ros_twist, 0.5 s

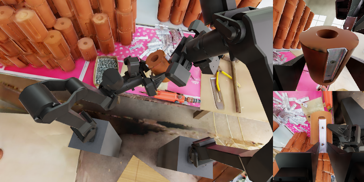R 242 -48 290, 28 46 -84, -95 29 -16, 14. L 262 -23 204, 54 -82 19, -81 -44 39, 74. Camera -68 4 678, 42 8 -91, 20 -98 0

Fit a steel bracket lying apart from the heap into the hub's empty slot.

right_twist: {linear: {x: 0.004, y: -0.003, z: -0.022}, angular: {x: 0.02, y: -0.02, z: 0.02}}
right_gripper: {position: 0.000}
left_twist: {linear: {x: 0.000, y: 0.000, z: 0.000}, angular: {x: 0.00, y: 0.00, z: 0.00}}
left_gripper: {position: 0.034}
